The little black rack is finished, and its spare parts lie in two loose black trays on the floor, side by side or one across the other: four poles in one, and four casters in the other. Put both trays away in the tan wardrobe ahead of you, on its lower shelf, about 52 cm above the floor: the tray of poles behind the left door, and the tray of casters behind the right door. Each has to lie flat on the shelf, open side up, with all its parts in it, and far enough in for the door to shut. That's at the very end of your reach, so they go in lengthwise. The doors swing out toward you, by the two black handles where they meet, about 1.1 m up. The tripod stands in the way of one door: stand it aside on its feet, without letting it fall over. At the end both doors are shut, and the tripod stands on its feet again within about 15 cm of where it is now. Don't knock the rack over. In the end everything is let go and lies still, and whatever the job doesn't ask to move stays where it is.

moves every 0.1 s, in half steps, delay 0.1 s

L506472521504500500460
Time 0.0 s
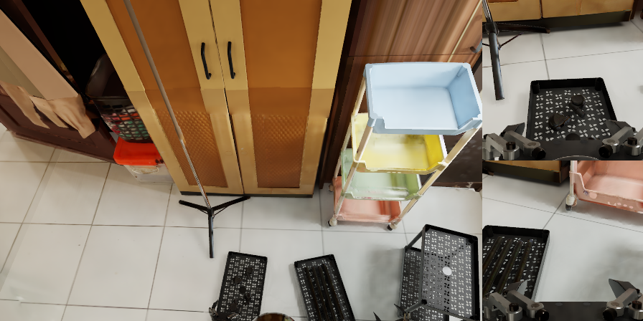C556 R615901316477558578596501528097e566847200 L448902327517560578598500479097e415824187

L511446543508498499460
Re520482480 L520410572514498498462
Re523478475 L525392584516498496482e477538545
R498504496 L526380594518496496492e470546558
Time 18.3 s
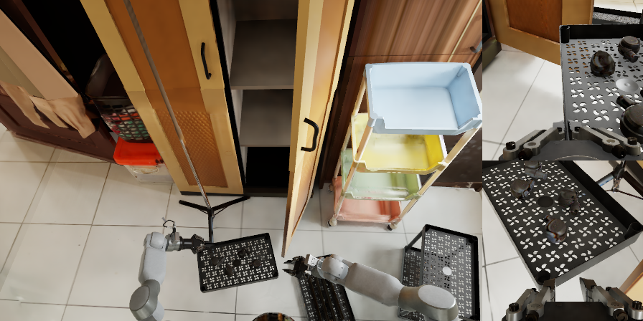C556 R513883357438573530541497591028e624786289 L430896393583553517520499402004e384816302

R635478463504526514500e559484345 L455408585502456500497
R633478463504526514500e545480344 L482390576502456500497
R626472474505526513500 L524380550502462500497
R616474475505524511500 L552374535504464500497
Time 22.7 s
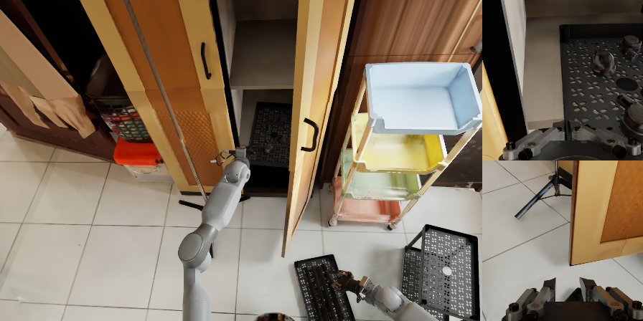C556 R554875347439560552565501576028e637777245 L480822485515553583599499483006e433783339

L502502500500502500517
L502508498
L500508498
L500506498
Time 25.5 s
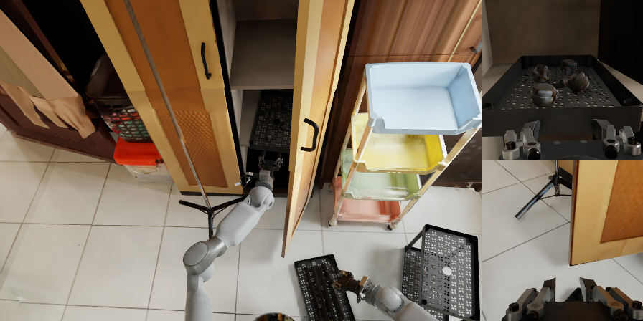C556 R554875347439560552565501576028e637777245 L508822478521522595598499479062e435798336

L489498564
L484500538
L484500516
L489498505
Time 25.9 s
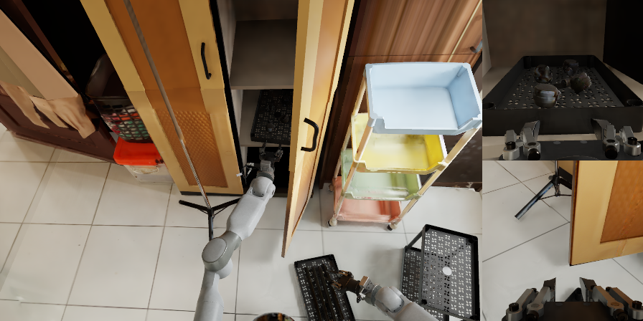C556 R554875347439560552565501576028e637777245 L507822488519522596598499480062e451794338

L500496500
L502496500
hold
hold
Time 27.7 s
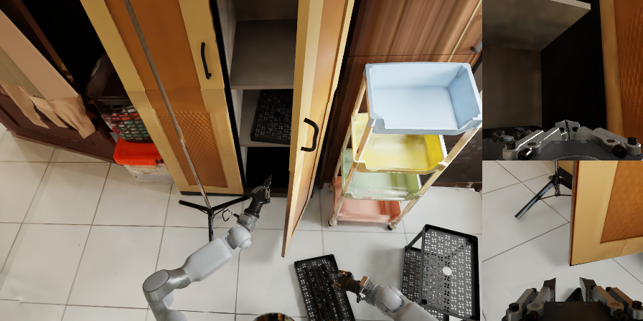C556 R554875347439560552565501576028e637777245 L503806428548476584587501450000e394812315

L497490347500496498500
L501496345
L501500343498498498500e463526434
L512500354e484542443
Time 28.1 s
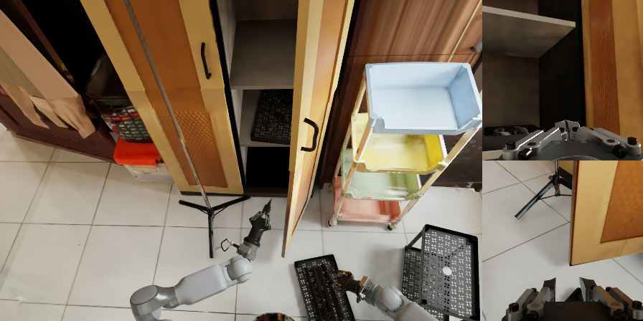C556 R554875347439560552565501576028e637777245 L501805399545476586589501454000e385815303

L531498360498498498500
L569494396
L612498421
L601498483
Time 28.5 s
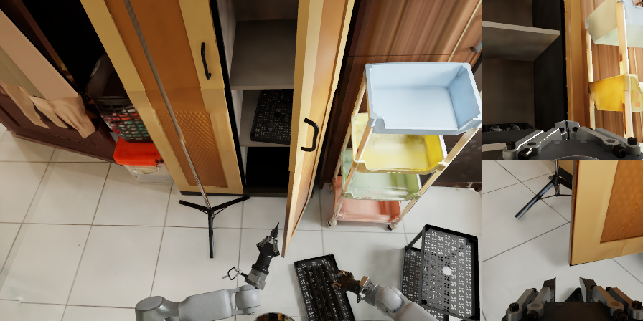C556 R554875347439560552565501576028e637777245 L510805375543476587590501456000e388824298

L574506532e577544524
L529502583e544518517
L501498604
L447478600498492500500
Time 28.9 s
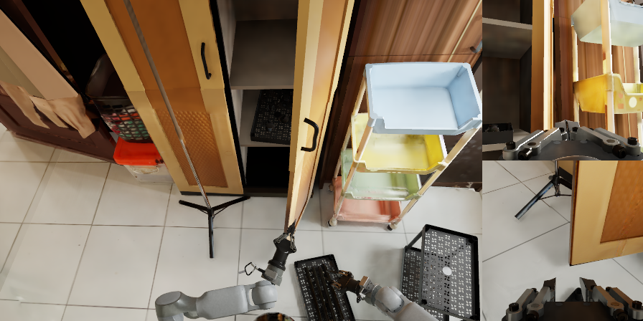C556 R554875347439560552565501576028e637777245 L523805383544477587589500455000e400831303

L414464580496492502500
L398450576496490502500
L404442575496492502500e454468487
L414438580494492503500e467472494
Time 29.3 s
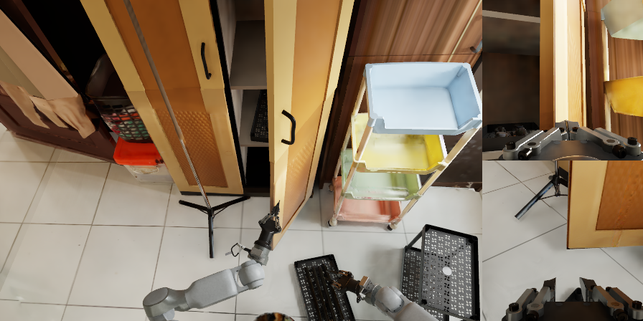C556 R554875347439560552565501576028e637777245 L507798400540480590591500459000e393824305

L411440588494490503500
L420438595494490503500
L423442601494490503500
L431440606494490503500
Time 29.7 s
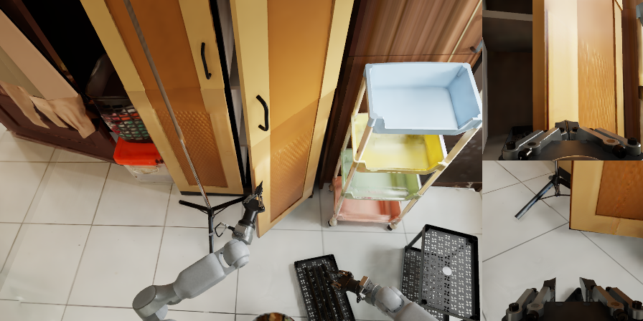C556 R554875347439560552565501576028e637777245 L492787417535486592593500464000e388817306

L436444612494490503500e522480534
L446442615494490501500e537484544
L453446618492490501500
L461442621492490501500
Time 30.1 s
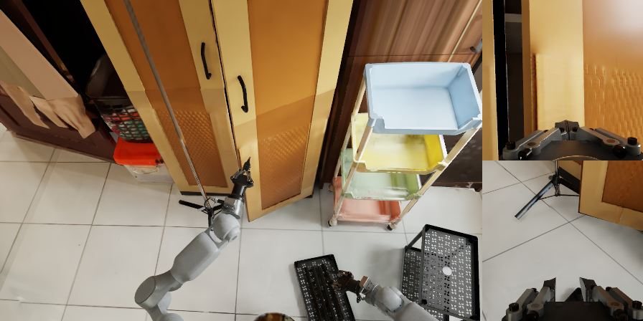C556 R554875347439560552565501576028e637777245 L481776439530491595595501470000e393811314

L467442622492490501500
L479452607492492501500
L484462592494492501500e562462550
L493470581494492501500e559464542
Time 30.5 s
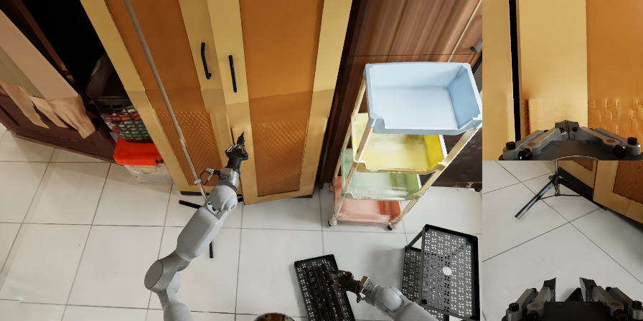C556 R554875347439560552565501576028e637777245 L477764461525495597597500475000e403802326

L496470575494492499500
L496478553496496500500
L496496533
L496508517
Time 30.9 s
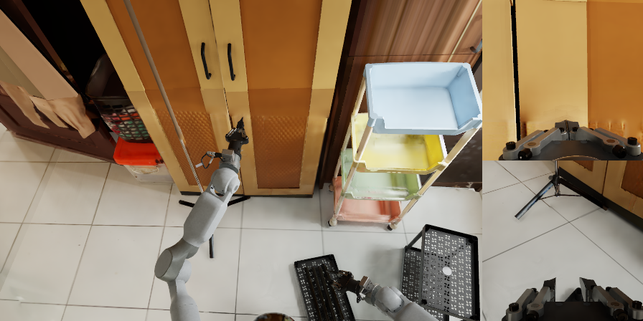C556 R554875347439560552565501576028e637777245 L477758474521498598598500478000e413795332

L503504506
L504500500
L504500500
L504500500
hold
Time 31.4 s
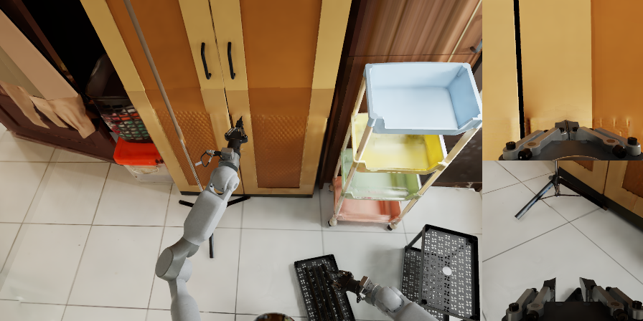C556 R554875347439560552565501576028e637777245 L476759475521498598598500479000e413795333

hold
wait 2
L493500469
L487500439
L462496410502490500540
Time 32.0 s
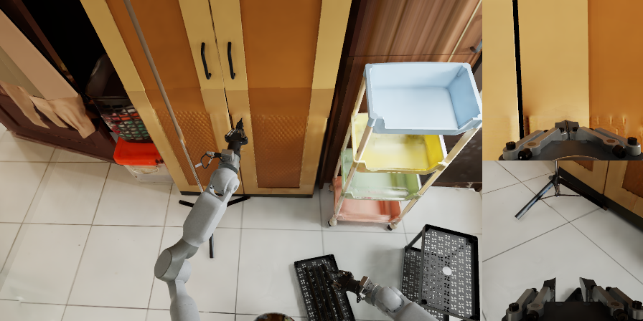C556 R554875347439560552565501576028e637777245 L475759472521499598598500479000e411796331

L446492391506482499540
L423488402508472499540
L403486420510462499540
L390482436506474499529
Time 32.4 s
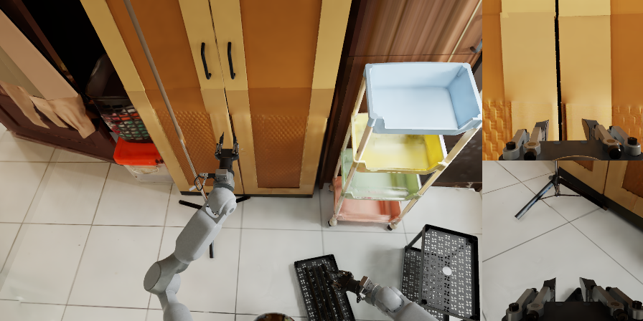C556 R554875347439560552565501576028e637777245 L460758454503495600600500497046e399804323

L387482442502488500517e420492446
L370472448500502500500e389470422
L380470449498516500500
L376472451496520500500
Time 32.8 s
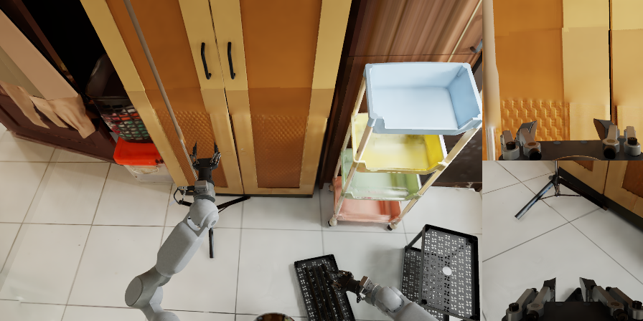C556 R554875347439560552565501576028e637777245 L438755443499495600600500501069e384802311

L386474454494520501500
L414482467496514500500
L439488478498508500500
L475500491
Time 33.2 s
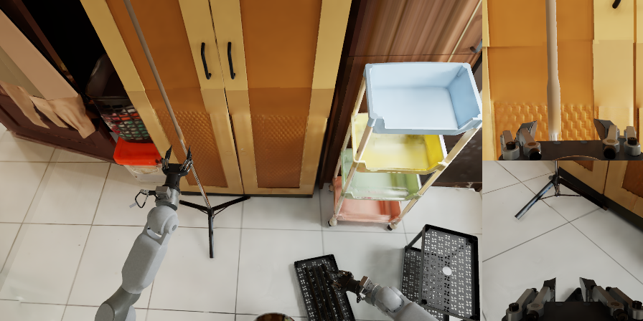C556 R554875347439560552565501576028e637777245 L418750435512498599599500488069e368795293

L486500498e491484489
Le495488494
hold
hold
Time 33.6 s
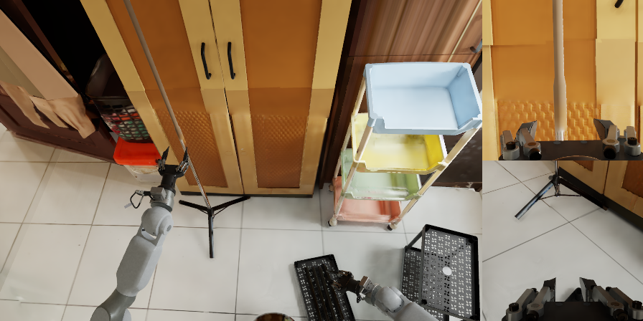C556 R554875347439560552565501576028e637777245 L416750434513498599599500487069e366792291

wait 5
L503500524
L505500548
L508502570
L505502582
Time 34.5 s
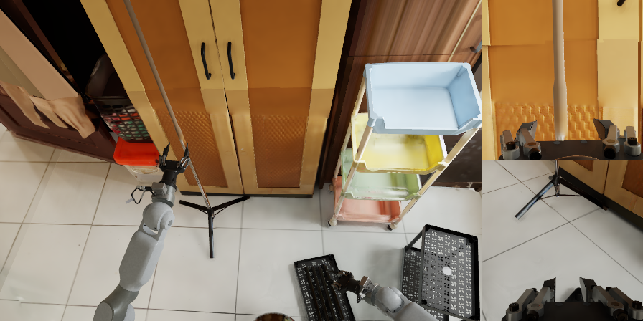C556 R554875347439560552565501576028e637777245 L417750440513498599599500487069e369793295

L504502570
L500504552
L500502536e513482523
L501502530e508480517
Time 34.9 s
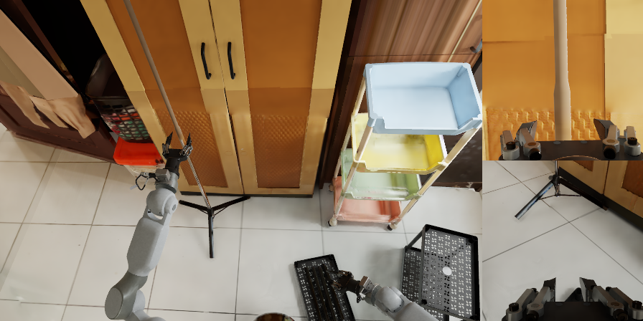C556 R554875347439560552565501576028e637777245 L418750452513498599599500487069e375793305

L502500516500500500460
L501500506500500500460
L502500502500500500460
L502500502500500500461
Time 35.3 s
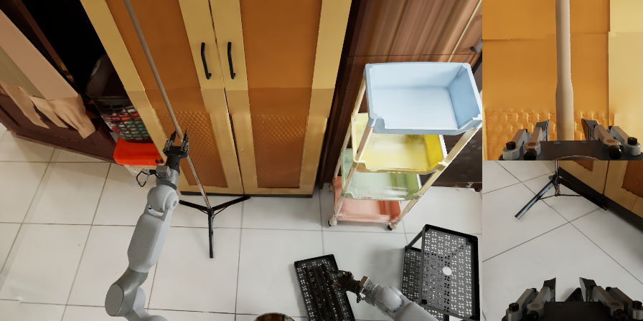C556 R554875347439560552565501576028e637777245 L417750455512498599599500488033e376791306

L504500502500500500472
L500500500500500500483
L500500500500500500483
L500500500500500500483
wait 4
L488488485
L477478470
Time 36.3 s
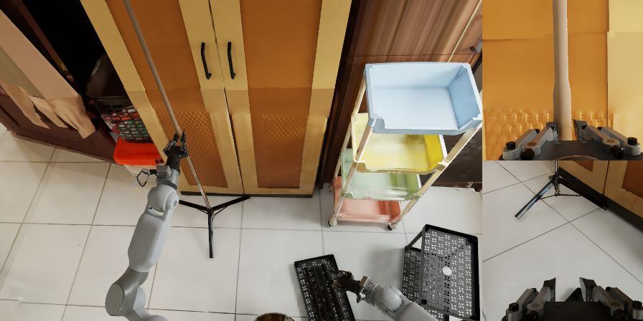C556 R554875347439560552565501576028e637777245 L418750455513499599599500487018e376791306

L501462472
L534446480
L586446480
L616452475508504497490e526488533
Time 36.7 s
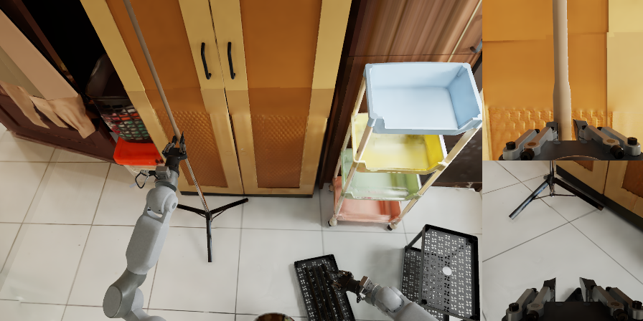C556 R554875347439560552565501576028e637777245 L419748452511502599599501489018e375790306

L634462473506504497490e532490539
L636468473506502499490
L638472473506502499490
L636472473506504499490
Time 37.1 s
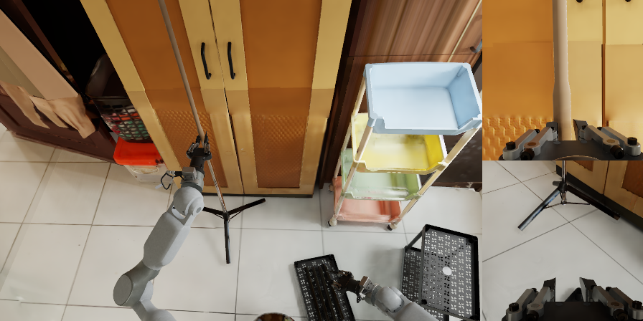C556 R554875347439560552565501576028e637777245 L444747448511501599599500489018e383790315

L636470471506504499490
L632470472506502499490e564482551
L634472473e568476551
L632472474
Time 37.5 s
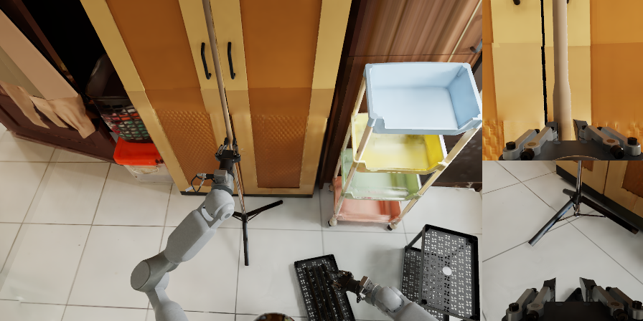C556 R554875347439560552565501576028e637777245 L471746444512501599599501488018e396790325

L624474476
L616478479
L589490482
L563500487e536482516
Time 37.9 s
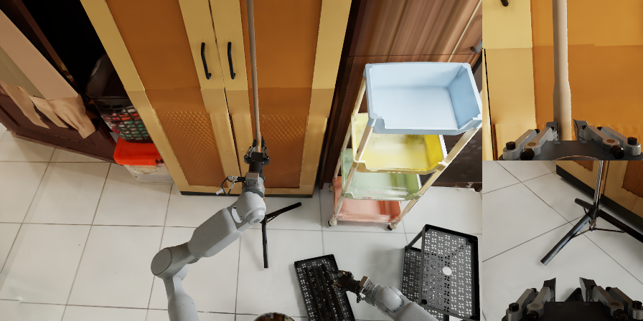C556 R554875347439560552565501576028e637777245 L496747439514501599599501486018e412789333

L536506500e519480510
L529504507
L524498514
L522500520
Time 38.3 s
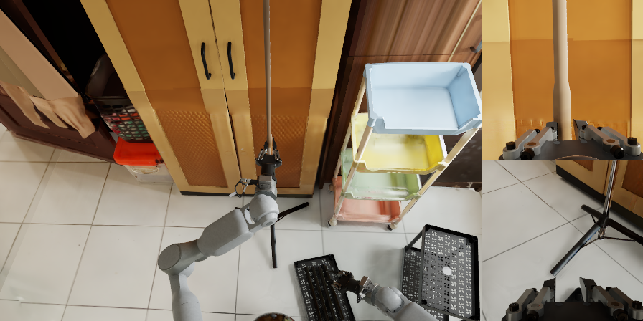C556 R554875347439560552565501576028e637777245 L505750440513500599599500487018e417787336

L514500515
L505498506e502488502
L500498500500500500540e498490500
L500498500500500500540
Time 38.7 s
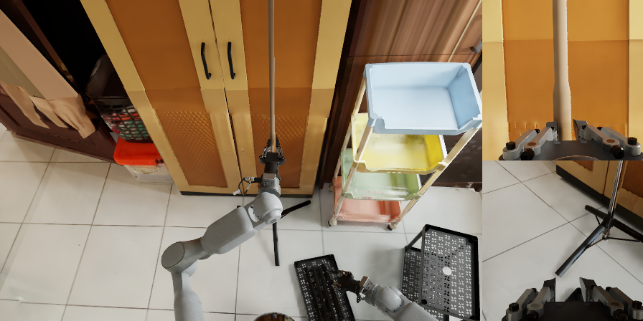C556 R554875347439560552565501576028e637777245 L507750442513499599599500487020e420786336

L500500500500500500540
L500500500500500500521
L500500500500500500507
hold
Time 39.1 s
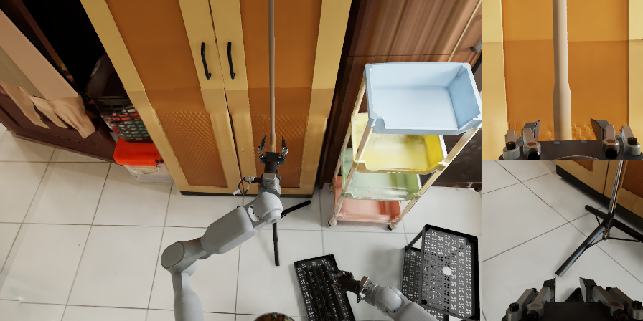C556 R554875347439560552565501576028e637777245 L507750442513498599599500487062e419786336

hold
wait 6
L495500468
L491500439
L484490413502502500485
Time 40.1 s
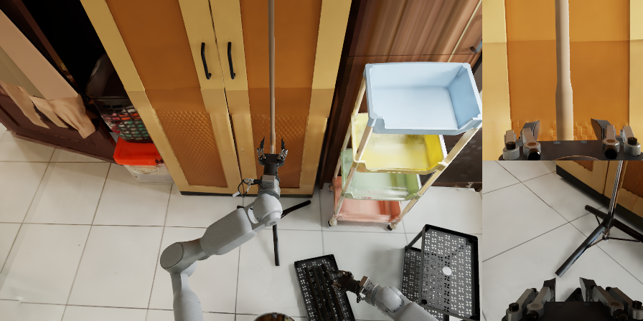C556 R554875347439560552565501576028e637777245 L506750438512499599599500488063e417786336

L473480402504504500485
L448452431506508497489
L430430463508512497500
R516530498498510500500 L407412496512510497500e403464456
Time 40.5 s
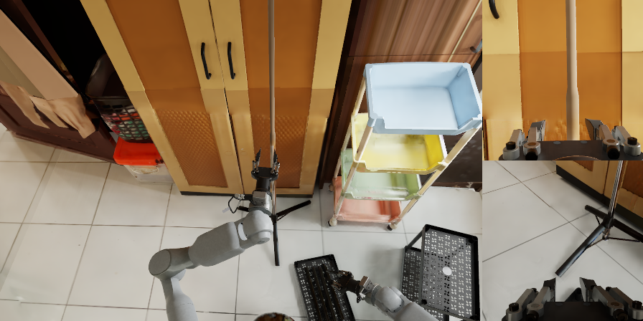C556 R554875347439560552565501576028e637777245 L498744424516496599599500484048e407787331

R534560494498520498500 L406408508514510498500e408462450
R553602484492532497500 L402410527520504498500
R563622483492538497500 L404414541526500495500
R566634479489538495500 L408422560532494495500
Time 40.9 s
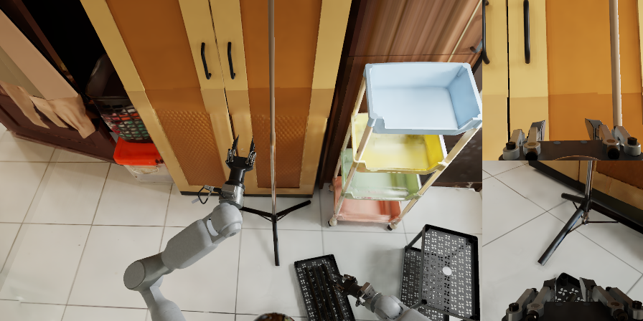C556 R563888347450562561578501563028e637779248 L480726426522483596598500478048e391782323

R566634479489538495500 L412426574536490494500
R565630483491538495500 L419438585536488494500
R564632481491538495500e484574538 L417442592538486494500
R559626484492536497500e481580528 L427448588536486494500
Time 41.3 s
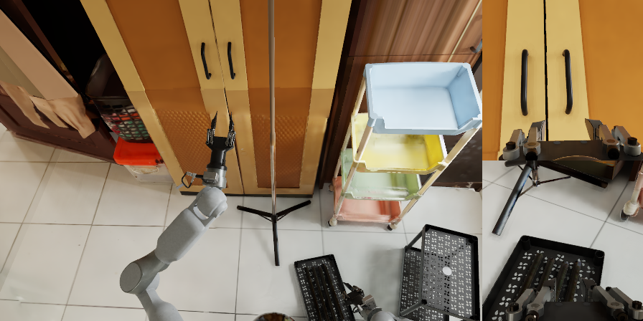C556 R577914343472567569593501538028e635788257 L463709439515456589599501484048e390782322

R558612496494536497500 L429454586532486495500e554510536
R541580506498526496500 L447468564522490496500e547508529
R522558500498516498500 L457482545513492495500
R510526503498508500500 L478492522506496499500
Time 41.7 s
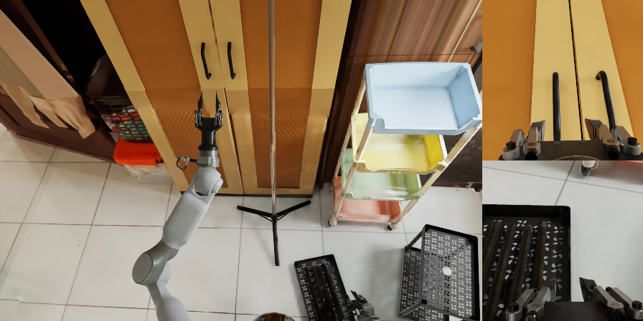C556 R588934341488571570599500516028e632801261 L452700452507438578600500491048e398783327

R502508504 L495496509
R498500504
hold
hold
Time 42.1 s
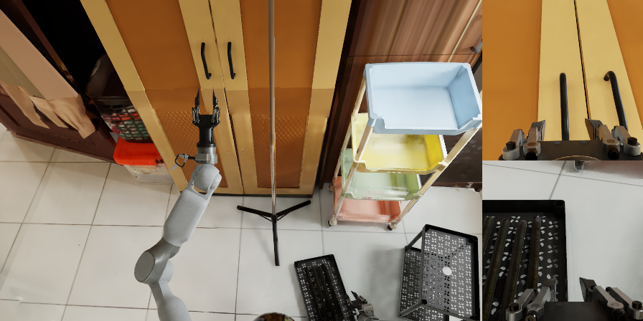C556 R589936341490571570599500514028e631803262 L451699454506437578600500492048e400784329

Le517526504
Le531550509
L498504502e543560511
L496502500e549560511
L494504501e557564510
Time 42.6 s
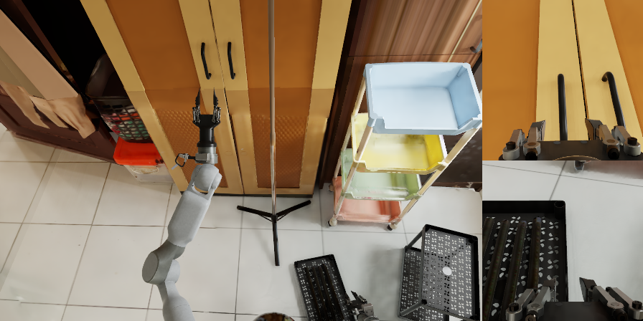C556 R588936341490571570599500514028e631803263 L451699454507437577600501492048e405791330

L492510503e565566509
L490512505e573564508
L485510506e575560506
L485514508
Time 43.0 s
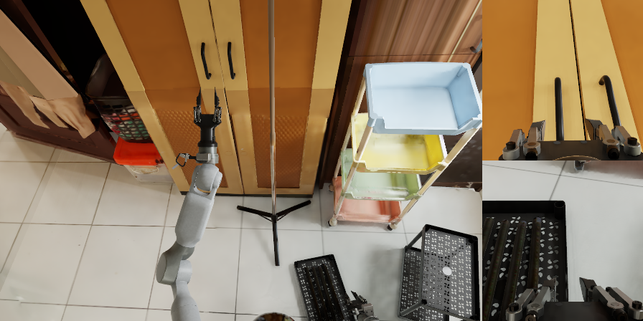C556 R588936341490571570599500514028e631803263 L452698453508436577600501491048e413799331

L483516508
L491512507
L496508504
L498506502
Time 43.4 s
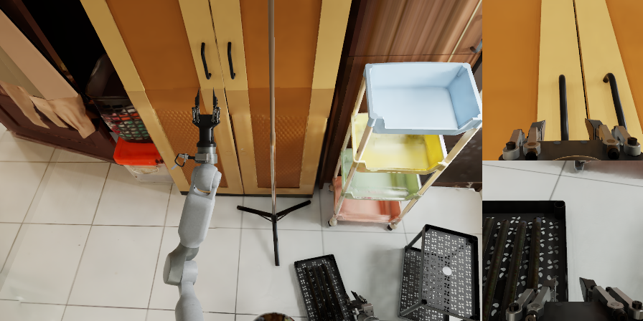C556 R588937341490571570599500514028e631803263 L451699454507437577600500492048e418803332

L496504502
hold
hold
hold
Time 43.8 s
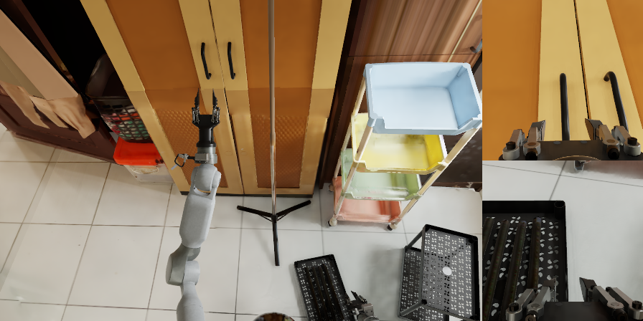C556 R588937341490571570599500514028e631803263 L450699454506437577600500492048e420803332

hold
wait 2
R501530508 L503482524
R500562514 L505462548
R495572513 L504450556500498498487
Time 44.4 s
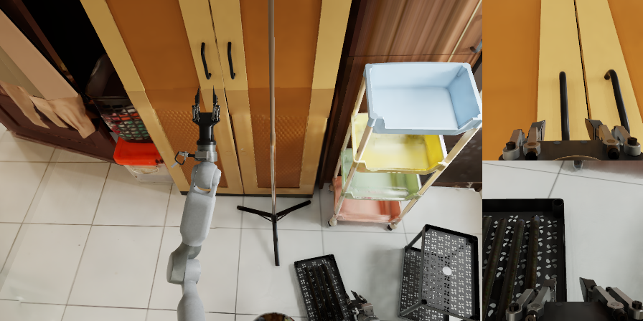C556 R589940342490571570599500514028e629805264 L451697457507437578600501492048e421801333

R495568509 L500458556500498498487
R498554504 L501472548498500500491
R498546502e478540498 L496480541
R498524502e489524493 L496488521
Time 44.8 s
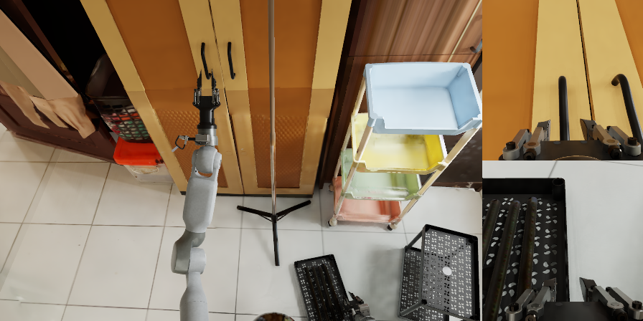C556 R588952343490571570599500514028e624815268 L452689467506437578600500492036e427789338

R500508502 L499496506
R500498504
hold
hold
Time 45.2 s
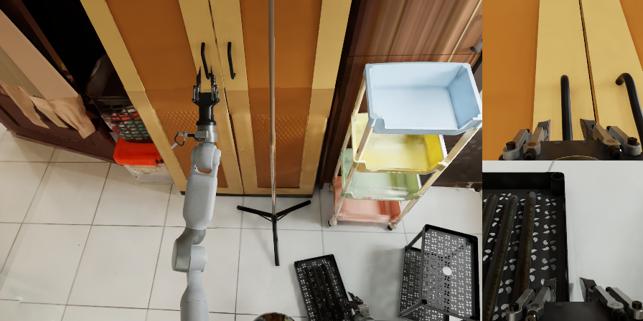C556 R589955343490571570599500514028e623817267 L452688469506438578600500492036e429786338

R498500500502498500471 L500500500502500500464
R498500500502500500471 L500500500502500500464
R500502498500500500481 L502500502500500500477
L498500500500498500489
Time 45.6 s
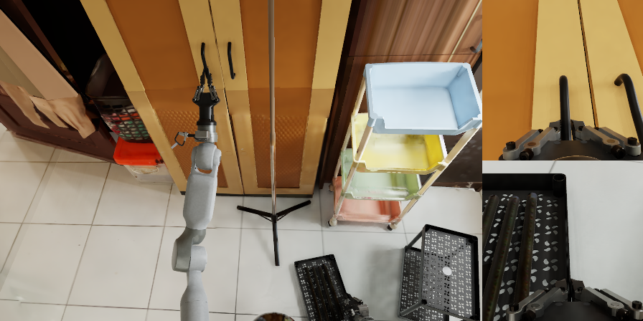C556 R588954344490571570599500514004e623818267 L452688468506437577600500492012e429786339

L498500500500498500489
L500500500500500500489
L491500471
L481500440500502500490
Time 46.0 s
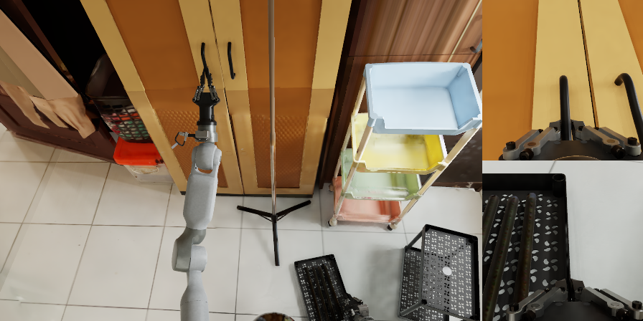C556 R588954344490571570599500514004e623817267 L452688468506437578600500493012e427787338

R500472516500496500497 L467500405502504500490
R501444532500490500497 L457500386502504500490
R474420557502476502497 L443498380502504500490
R449414570502464500497 L435498382500504500490
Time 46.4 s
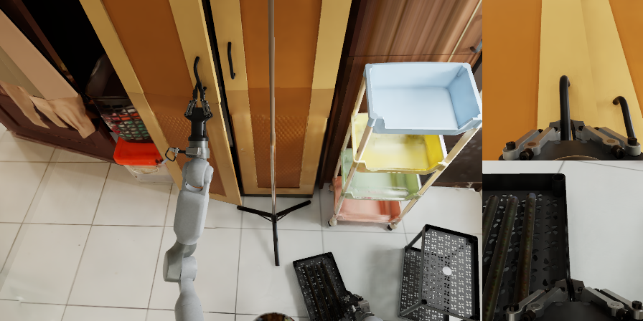C556 R587949347485572568598500521004e625813268 L446688449508437577599500489012e416799332

R432410580502458502497 L424498390500504500490
R429408582502456502497e509466513 L416498393502504500490
R428408580502456502497e504476516 L407500402
R421404583504456502497 L399500408500502500490
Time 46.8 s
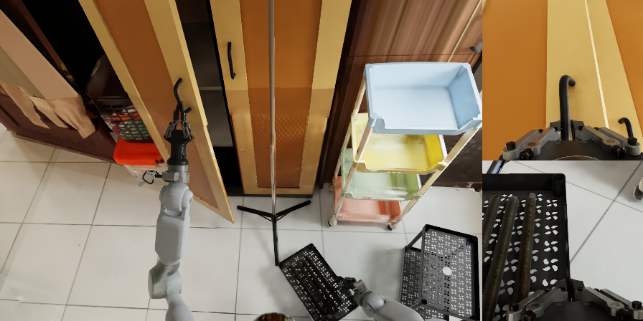C556 R574933360465573559586501550004e627805272 L431688428512437577599500485011e401808322

R404410575506456501497 L392500417500504500490e422516432
R386426559504456502497 L385500424
R371446532502460504497 L378500437500500500490
R365458517502462502497e471522543 L373500443500502500490
